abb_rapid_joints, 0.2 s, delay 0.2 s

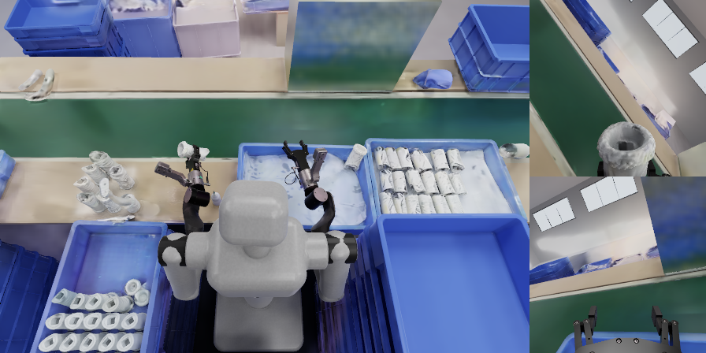R joints -16 7 -4 -126 27 18 1, 476 -153 243, 97 26 3, 25 -91 -34, 71. L joints 14 6 3 -124 -57 5 40, 480 280 177, 94 24 -25, 34 -56 75, 55. Camera -199 -11 1237, 47 -2 -88, -2 -100 1
T_ROB_R: MoveAbsJ [-16.1,6.8,-4.1,-125.7,26.6,18.4,0.7], vmax, fine, tool0;
T_ROB_R: g_MoveTo 70.6;
T_ROB_L: MoveAbsJ [13.7,5.7,2.5,-124.2,-57.4,5.1,40.4], vmax, fine, tool0;
T_ROB_L: g_MoveTo 55.2;

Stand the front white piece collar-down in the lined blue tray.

T_ROB_R: MoveAbsJ [-12.6,7.3,-7.6,-126.2,30.1,14.7,-0.8], vmax, fine, tool0;
T_ROB_L: MoveAbsJ [8.6,4.3,4.5,-123.7,-77.4,5.2,36.1], vmax, fine, tool0;
T_ROB_L: g_MoveTo 14.2;
